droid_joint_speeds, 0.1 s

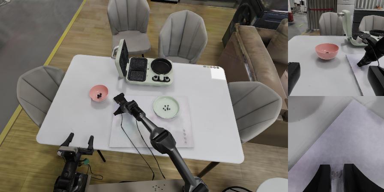R joints 41 153 -139 -1 45 -1, 470 145 22, 42 39 -82, 69 -72 1, 12. L joints -5 -2 3 3 6 -3, 183 288 193, 100 -3 -7, -3 -100 -2, 84. Camera -99 -29 1029, 56 3 -83, 9 -100 3

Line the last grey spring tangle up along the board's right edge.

[-0.01, 0.01, -0.08, 0.01, 0.06, 0.01, 0.90, 0.00, 0.00, 0.00, 0.00, 0.00, 0.00, 0.00]
